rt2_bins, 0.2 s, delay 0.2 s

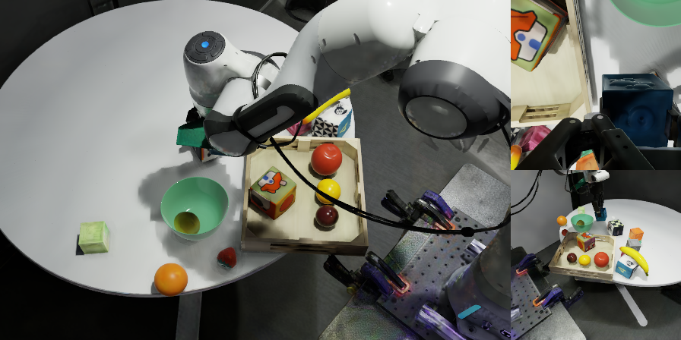R 624 95 165, 11 -16 -98, 85 53 0, 48. Camera 85 590 1110, 37 -42 -83, -75 -66 0

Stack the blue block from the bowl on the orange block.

0 136 108 131 131 131 141 230
